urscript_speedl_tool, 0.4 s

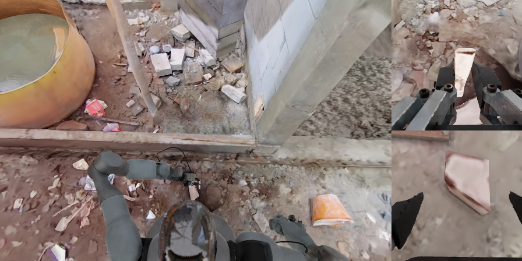R 666 1466 5, 63 77 -6, -8 -1 -100, 89. L 41 1344 270, 75 65 -9, -12 0 -99, 17. Camera 1577, 1 90 43, 100 -1 0

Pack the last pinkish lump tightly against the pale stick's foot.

speedl(in_tool([0.021, 0.006, 0.017, -0.02, 0.02, 0.07]), a=5) # right
rq_move(5) # right
speedl(in_tool([-0.001, 0.001, 0.000, 0.00, 0.00, 0.00]), a=5) # left
rq_move(255) # left
